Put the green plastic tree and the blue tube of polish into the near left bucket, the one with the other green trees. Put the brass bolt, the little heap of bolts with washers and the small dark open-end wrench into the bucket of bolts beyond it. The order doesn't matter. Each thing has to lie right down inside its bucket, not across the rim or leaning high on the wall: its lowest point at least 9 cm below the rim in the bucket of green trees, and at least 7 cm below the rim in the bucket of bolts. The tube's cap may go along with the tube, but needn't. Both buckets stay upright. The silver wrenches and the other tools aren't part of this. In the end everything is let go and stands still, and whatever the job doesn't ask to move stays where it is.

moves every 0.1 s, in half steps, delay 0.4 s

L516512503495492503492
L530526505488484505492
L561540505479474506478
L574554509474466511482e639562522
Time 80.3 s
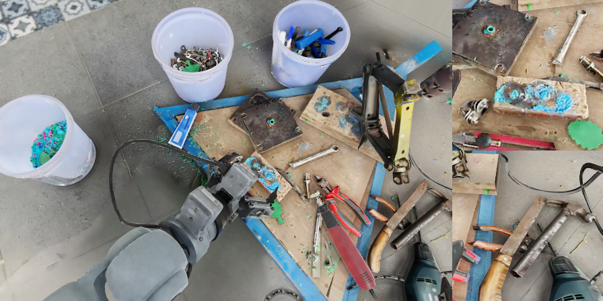C571 R606632237533556576591500459102e555582093 L519640291555559560574499433102e412584186

L593558509472462511471e618554587
L592560512473462513480
L594564513473462515471
L597564510469462514480e658514586
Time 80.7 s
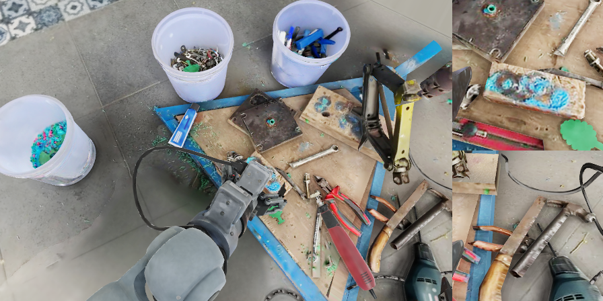C571 R606632237533556576591500459102e555582093 L525647292542568560584497446085e426591186

L583566508471464512474e617496620
L563562518477468514483
L538556511486484511490
L516544509498496506500e514488558
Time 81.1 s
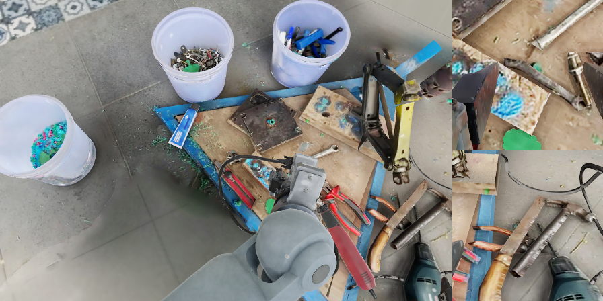C571 R606632237533556576591500459102e555582093 L543660294519583553596495473052e453598200

L500530500e490494535
L494510505
L501500504
hold
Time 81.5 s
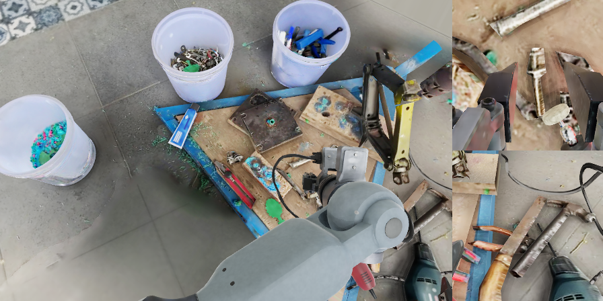C571 R606632237533556576591500459102e555582093 L554670296505590543600499491031e471597217

hold
hold
L499520502500498500500
L498540501500496500500
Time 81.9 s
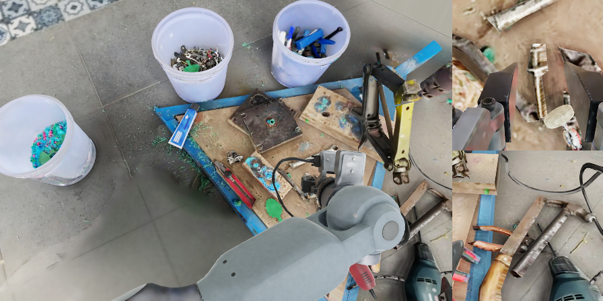C571 R606632237533556576591500459102e555582093 L554674296504590543600500491031e469596221

L494548498e498494529
L499542496499496502500e496492536
L497526503
L499518502
L498508499500500500469
L500502500500500500469e493496517
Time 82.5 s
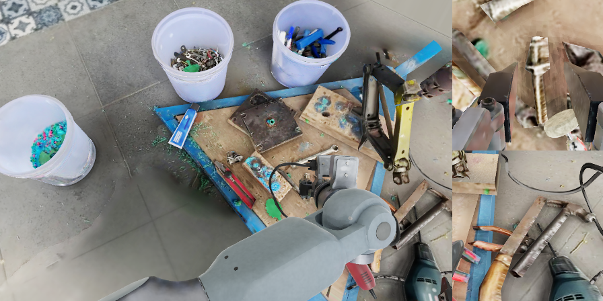C571 R606632237533556576591500459102e555582093 L554681296503590543600499494031e470596224

L500500500500500500480e493496517
L500500500500502500485
L500500500500500500485
L500500500500500500485
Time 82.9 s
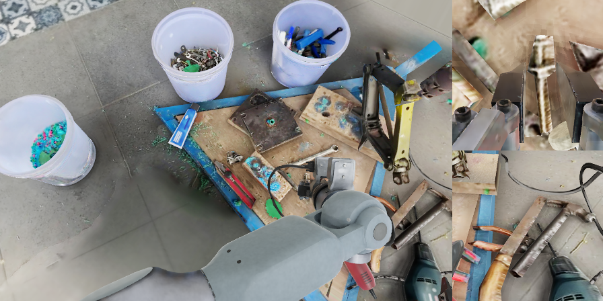C571 R606632237533556576591500459102e555582093 L554684296502590543600500495018e470595227

L499486510
L498474522
L493448531
L487428532e470490539
L487426523e465488542
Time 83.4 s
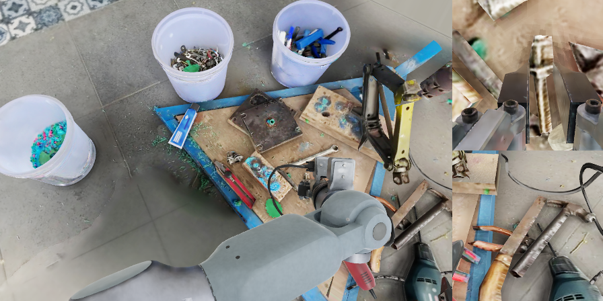C571 R606632237533556576591500459102e555582093 L554684296503590543600500495015e468594229

L489430522
L500460506
L503484503
hold
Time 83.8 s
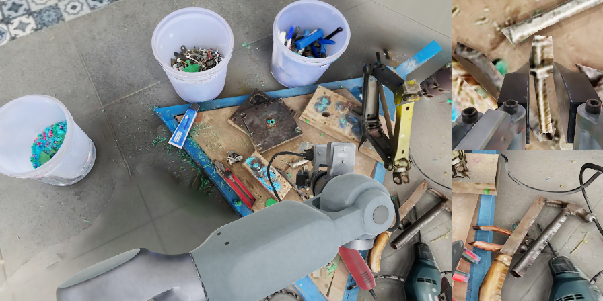C571 R606632237533556576591500459102e555582093 L551674301502591542600500495015e465594233

hold
hold
hold
L487488517
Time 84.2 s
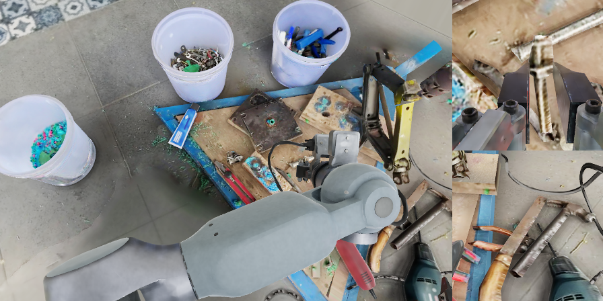C571 R606632237533556576591500459102e555582093 L550667302503590543600500495015e462593236

L472478531
L450458565502502501490
L439444582502504499490e438472557
L428432598504504499490e428462567
L427428600506504500490
L430430596505504497490
L428430598
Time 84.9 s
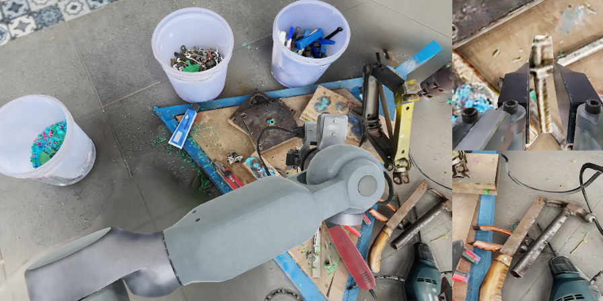C571 R606632237533556576591500459102e555582093 L543663310503591542600500493015e456591240

L423432600502502499490e435438564
L427434600502504499490e435428566
L419440606506506502490
L421452600
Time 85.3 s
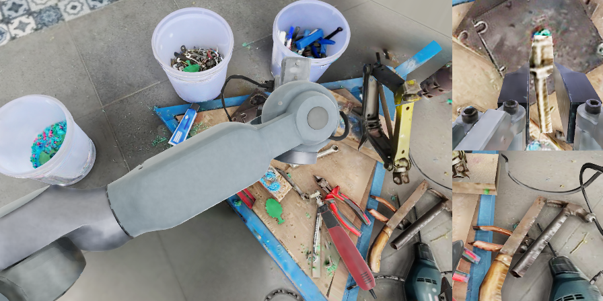C571 R606632237533556576591500459102e555582093 L527650328504590544599500490015e443583251

L411466603502502501490
L410470609e456424545
L405484610504500501490e458408552
L402490613504502501490
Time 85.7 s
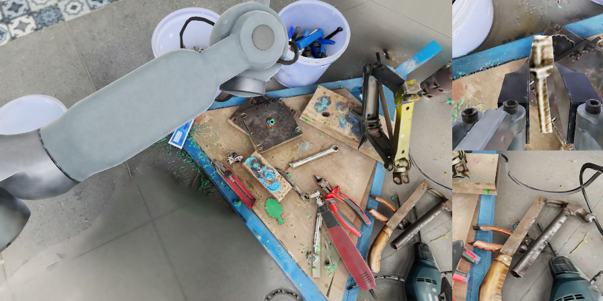C571 R606632237533556576591500459102e555582093 L515639345507589545599499486015e432573261

L416528594501502502490
L428554583
L459588548
L481602528e549506518
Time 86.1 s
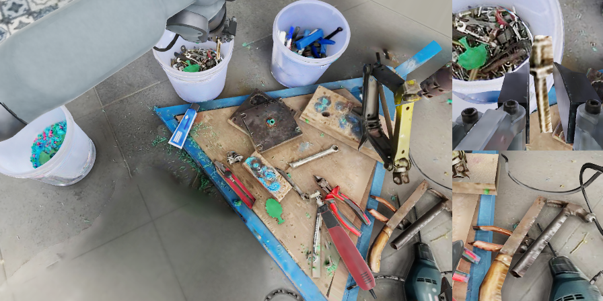C571 R606632237533556576591500459102e555582093 L497633368510588546599498483015e424558270

L494610515e558510515
L491606516
L488588513
L486572511
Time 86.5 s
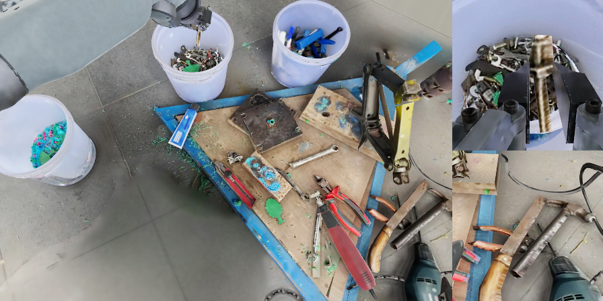C571 R606632237533556576591500459102e555582093 L486644382510588547598499482015e428553274

L487550509
L488540505
L493522504501500502514
L495512503501500502514
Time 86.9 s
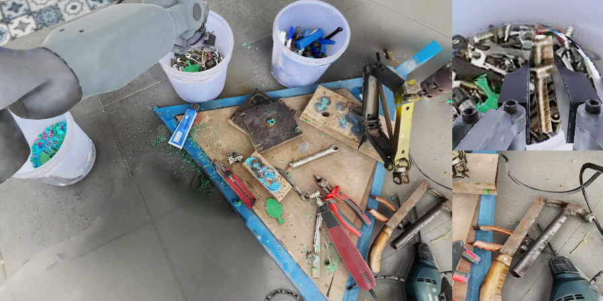C571 R606632237533556576591500459102e555582093 L487664384510588546598499482015e441557276

L499504504502500501512
hold
hold
hold
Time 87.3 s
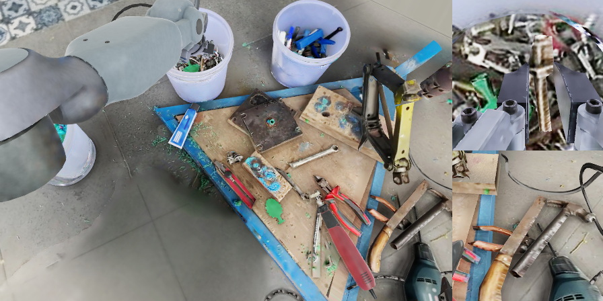C571 R606632237533556576591500459102e555582093 L486671384509588547598500482020e448559276

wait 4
L501474498
L499450496
L502414494
L510396488
L517380484
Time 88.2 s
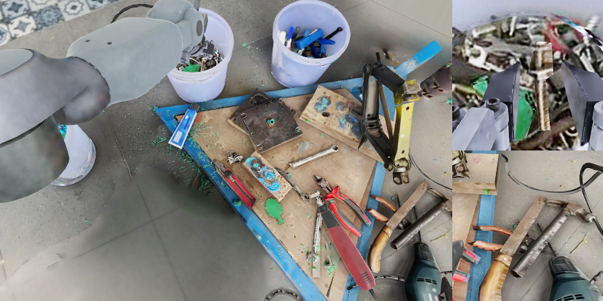C571 R606632237533556576591500459102e555582093 L485670385508588547598500483028e447559276

L520378481
L539400453501496498500e443464496
L557420425501486498500e458476494
L582462397499484498500
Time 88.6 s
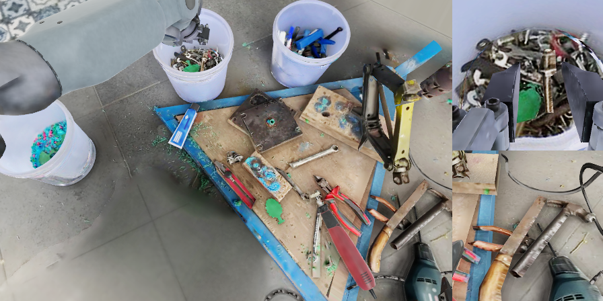C571 R606632237533556576591500459102e555582093 L483654384507588547599501484028e433554276

L591492387499480498500
L587518380496476499500
L592526379497478497500
L584532385497476497500
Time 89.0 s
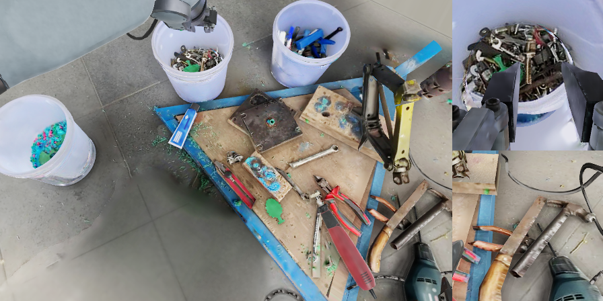C571 R606632237533556576591500459102e555582093 L489636374503588548600500493028e424549275

L579540386496476499500
L581546386496476499500
L576552389498476499500
L574554390496476499500
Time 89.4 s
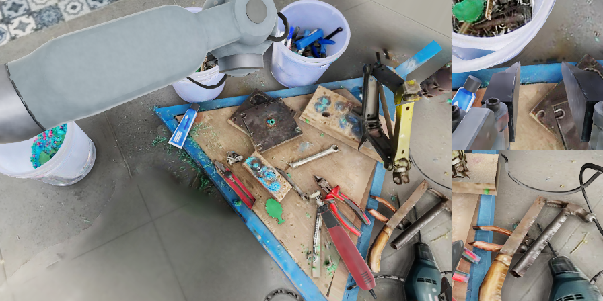C571 R606632237533556576591500459102e555582093 L503638355496588547600500509028e428555273

L570556389496474499500
L567554392496472501505
L567556390496474501505
L567550399499476502500
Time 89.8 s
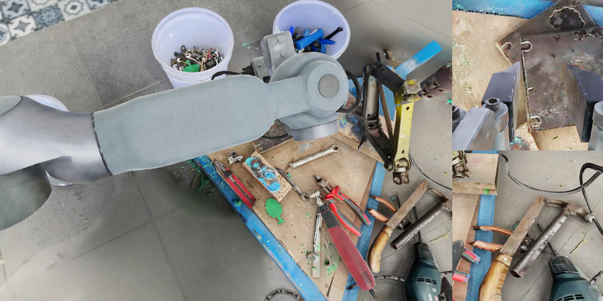C571 R606632237533556576591500459102e555582093 L521647331487589544595499530028e443567269

L565546406501476502500e605476510
L557556421499480504500
L545564438499482502500
L516560465499488502500
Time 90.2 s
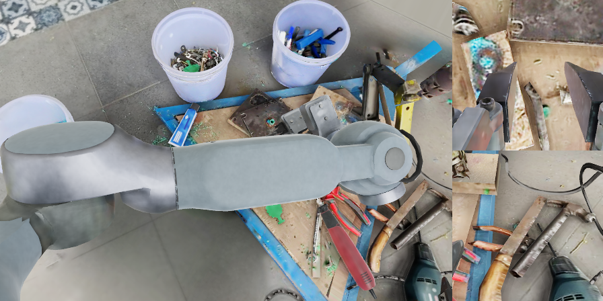C571 R606632237533556576591500459102e555582093 L533657311481590539588498547032e458572267

L499552483
L492528500
L495510496
hold
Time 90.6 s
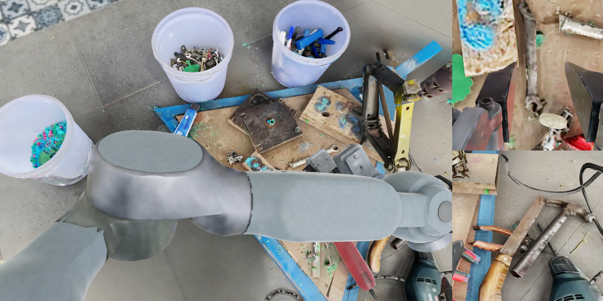C571 R606632237533556576591500459102e555582093 L547669294475590535580499560032e478572264

hold
hold
hold
L499508498
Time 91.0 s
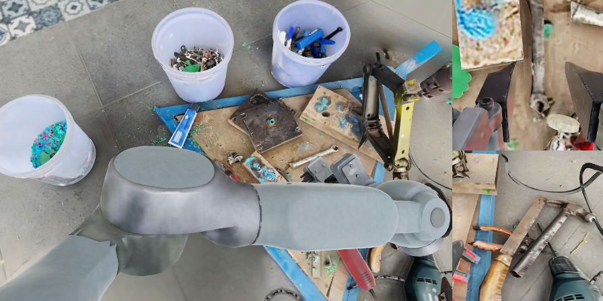C571 R606632237533556576591500459102e555582093 L546674293474590535579499561032e480574261

L499514498
L499512498
L501512498500498500500
L500514500
L498512499
L498512499
L501512498500498500500
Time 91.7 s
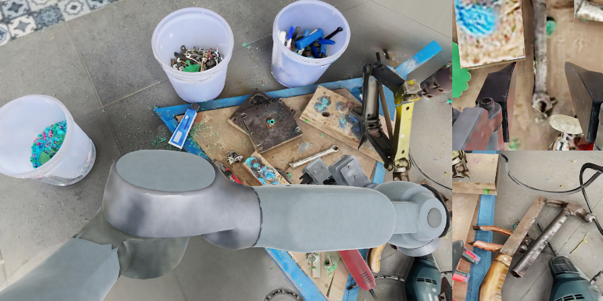C571 R606632237533556576591500459102e555582093 L546676293474590535579500561032e480574260

L501510498
L498512499
L500514500
L499512498
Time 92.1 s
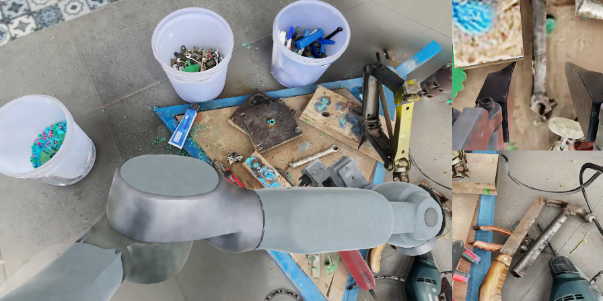C571 R606632237533556576591500459102e555582093 L546677293474590535579499562032e481575259

L499512498499498502500
L500514500
L500512500
L498512501
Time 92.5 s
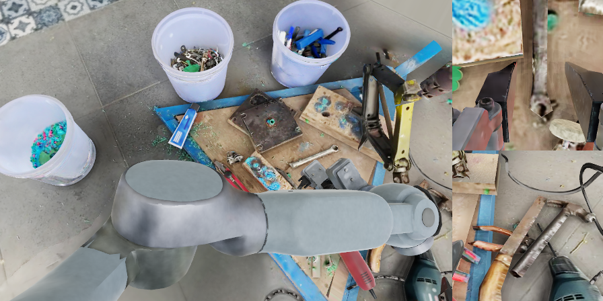C571 R606632237533556576591500459102e555582093 L546680293473590534578499562032e482576257

L498514499500498500500
L499512498
L499508498
L500506500
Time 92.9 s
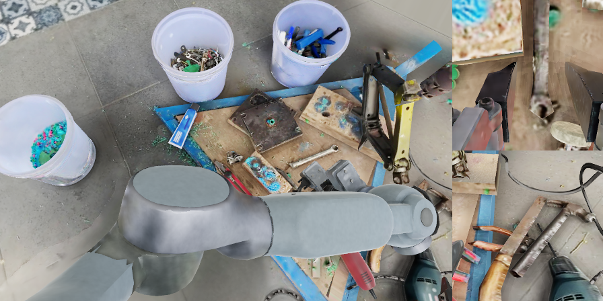C571 R606632237533556576591500459102e555582093 L546682293473590534578500563032e484576256

L500506500
L498506499
L499506498
L501506498
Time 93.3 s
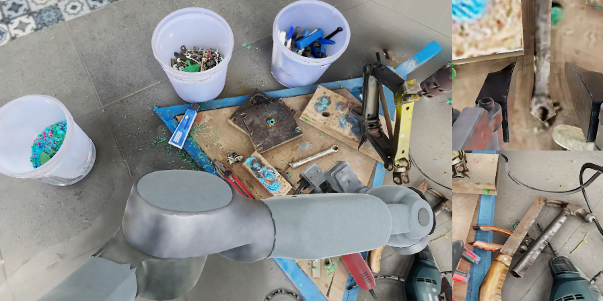C571 R606632237533556576591500459102e555582093 L546684293472590534577500563032e485577255

L501506498
L500506500
L500508500
L501508498
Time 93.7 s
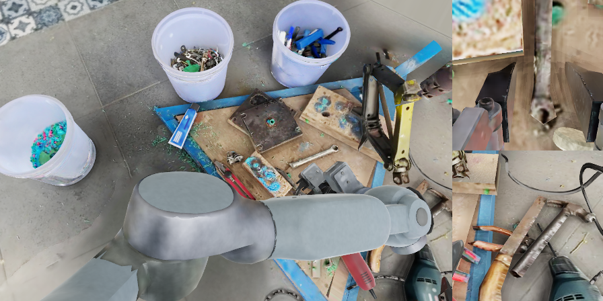C571 R606632237533556576591500459102e555582093 L546685293472590534577500563032e485577254

L500500500
L500500500
hold
L498498499
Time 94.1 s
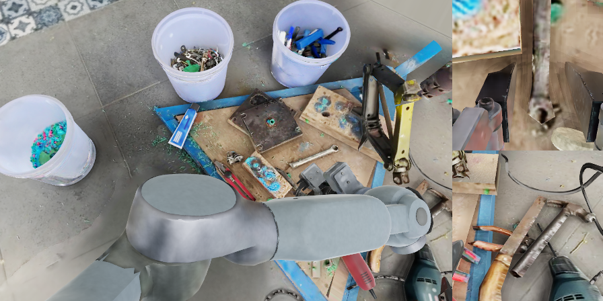C571 R606632237533556576591500459102e555582093 L547686293472590534577500564032e486577254

hold
hold
hold
hold
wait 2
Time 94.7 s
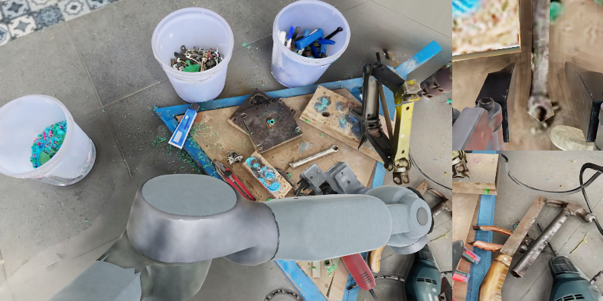C571 R606632237533556576591500459102e555582093 L547685293472590534577500564032e486577254

L502498501500500500467
L502498501500500500467
L501482504500500500478
L500466508500500500484
L502442515502500499484
L503428518502500499484
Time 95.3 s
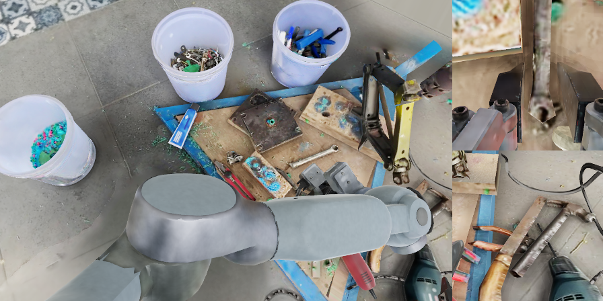C571 R606632237533556576591500459102e555582093 L546685293472590534577500563022e486577254

L503430518
L501438517
L499464510
L505486504
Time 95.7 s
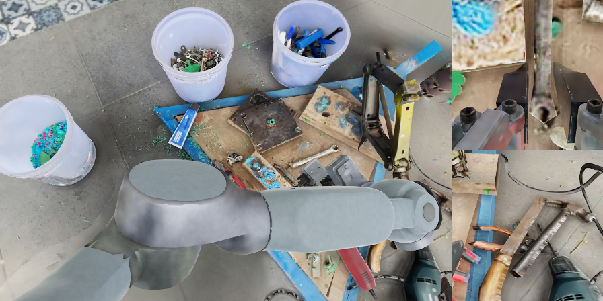C571 R606632237533556576591500459102e555582093 L545678294471590533577501564016e483575258

hold
hold
hold
L487488517500506500490
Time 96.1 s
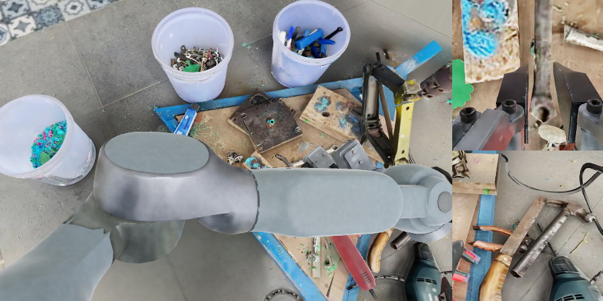C571 R606632237533556576591500459102e555582093 L545668296472590534577500564016e479571264

L474476532498512499490
L450458563496518499490
L442444577495524496490
L434432591497526495490
L434430589497528495490
L434430589495530496490
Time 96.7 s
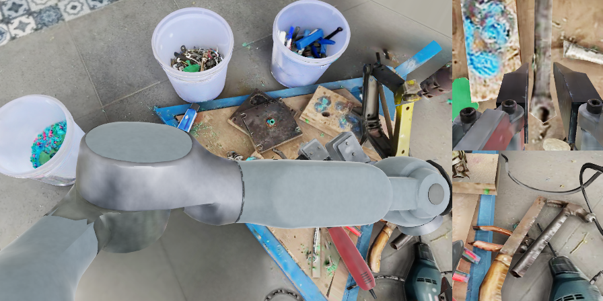C571 R606632237533556576591500459102e555582093 L541666301474590534581501559017e473569267

L434430591495530496490e407430533
L431430594497528497490e411426526
L428430596499528498490
L425440593497528497490
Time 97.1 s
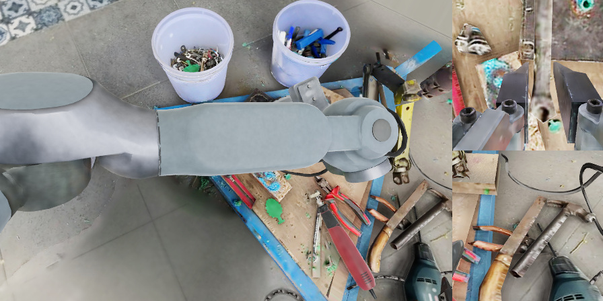C571 R606632237533556576591500459102e555582093 L527654317482592535591502542017e453560275

L423444598495528496490
L418456603495526496490
L414464608496526499490
L408476609496526499490
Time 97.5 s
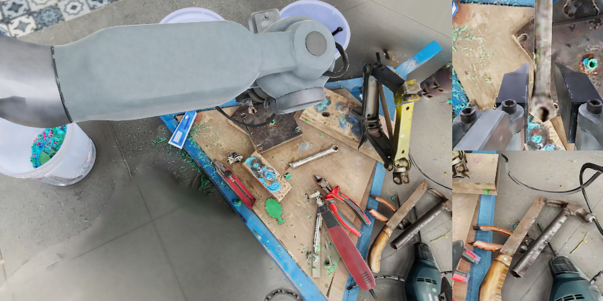C571 R606632237533556576591500459102e555582093 L514643333489593535597502524017e437549280

L407484610496524499490
L408514600496520499490
L420538589496518499490
L440572557499510504490
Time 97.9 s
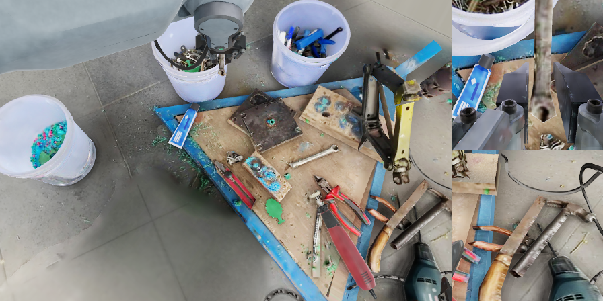C571 R606632237533556576591500459102e555582093 L498633354500595531600500498017e425538280

L457588540500504506490e563504520
L477604516e565534513
L483606510
L485588508
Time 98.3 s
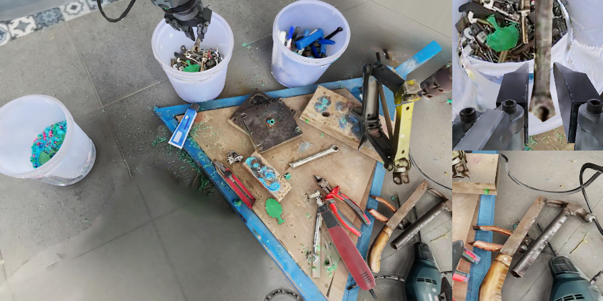C571 R606632237533556576591500459102e555582093 L485638371508596528598497483017e427531283

L484574504
L486552504
L489542503
L491524504502498501514
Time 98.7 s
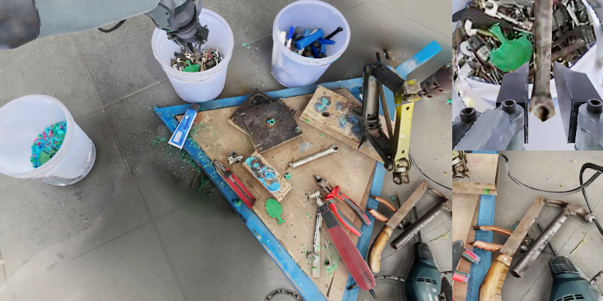C571 R606632237533556576591500459102e555582093 L483657374507596528598498481017e439536285

L493514502502498501514
L496506501500500500512
L496504499e508496502
L497504497
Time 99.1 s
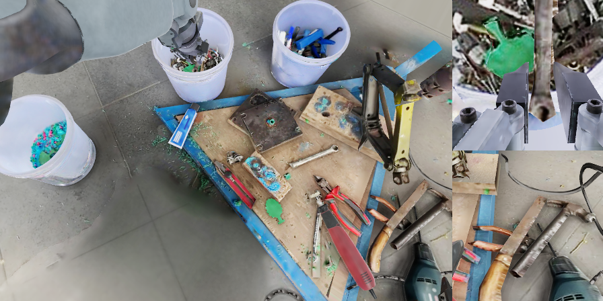C571 R606632237533556576591500459102e555582093 L482667374506596528598499482017e447543284

hold
hold
hold
hold
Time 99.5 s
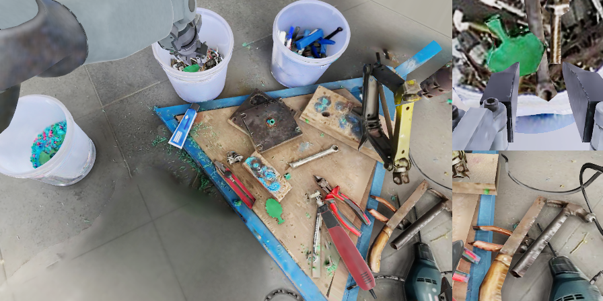C571 R606632237533556576591500459102e555582093 L481668374506596528598499482029e448543284

hold
L501474498
L501448496
L502410494
L508390488
L517378478
L521380471
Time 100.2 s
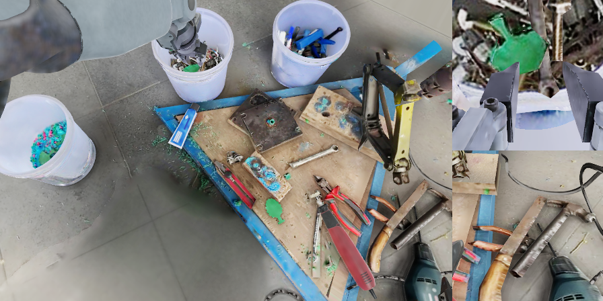C571 R606632237533556576591500459102e555582093 L481667374506596528598500482029e447542285

L540408435501522498500
L551436402501540496500
L563478370499550496508
L565502363501552496508e450472477
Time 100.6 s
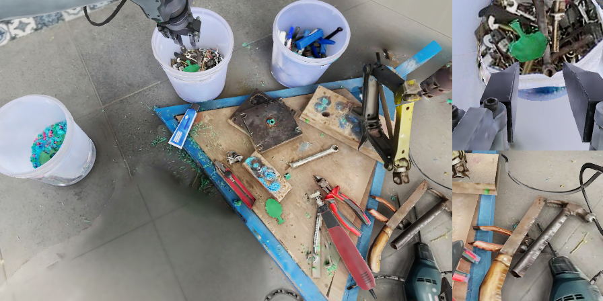C571 R606632237533556576591500459102e555582093 L479647373504596529599500483029e432529285

L566528359501556498510e469482485
L559542363501558498506
L551566375499556498508
L543586381498554499506
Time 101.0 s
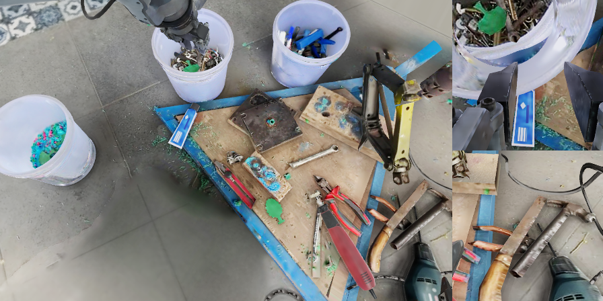C571 R606632237533556576591500459102e555582093 L486633357512595529593499462031e417520280

L534608399500554500508
L531618409500552500505
L511622432499542502506
L504620449499534502500
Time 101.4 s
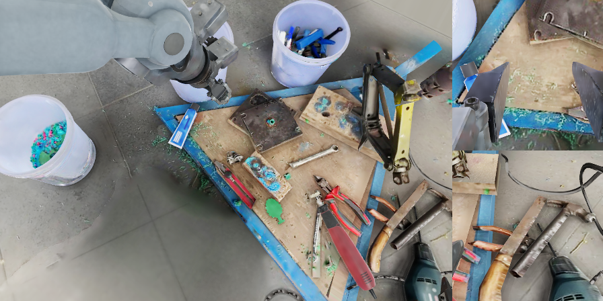C571 R606632237533556576591500459102e555582093 L499640332525594524570499429042e413518278

L493592475499516502500
L484566489
L487530500
L492512498
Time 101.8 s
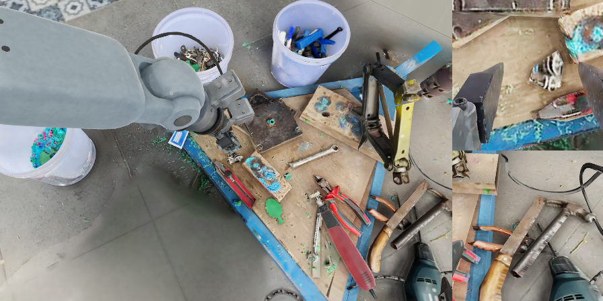C571 R606632237533556576591500459102e555582093 L507664313534593513537499407051e422526282

L496504499
L496504499
L496504499
L499502498
